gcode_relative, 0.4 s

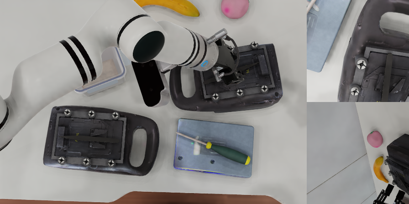R 316 -255 220, 69 66 -30, -56 21 -81, 42. L 404 -106 128, 18 -54 -83, 95 32 -1, 36. Camera 139 9 800, 27 7 -96, 2 -100 -7

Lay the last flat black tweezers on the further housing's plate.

T1 G91 G1 X0.0 Y0.0 Z0.0 A0.0 B0.0 C0.0 S42.1
T2 G91 G1 X-14.7 Y27.1 Z55.5 A-0.2 B0.1 C0.0 S64.1
